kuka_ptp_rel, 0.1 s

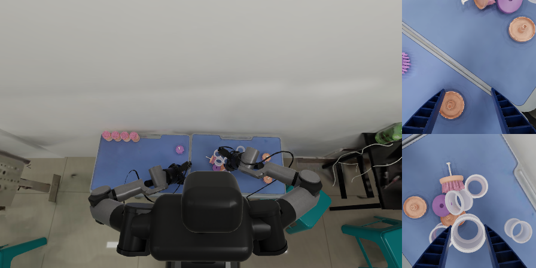R joints -36 -60 61 -114 136 -56 99, 329 -159 101, 26 25 -93, 82 -57 7, 48. L joints -21 53 -62 -113 -154 -45 -103, 272 104 53, 29 -39 -87, -82 -58 -1, 71. Camera 19 -4 1364, 36 0 -93, -1 -100 -1

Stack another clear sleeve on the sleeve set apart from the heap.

R: PTP_REL {A1 -0.16, A2 -0.36, A3 -0.17, A4 0.69, A5 -0.47, A6 0.31, A7 -0.39}
R: GRIP(3.7)
L: PTP_REL {A1 -0.13, A2 -0.76, A3 -0.13, A4 0.00, A5 -0.22, A6 -0.34, A7 -0.06}
L: GRIP(71.4)
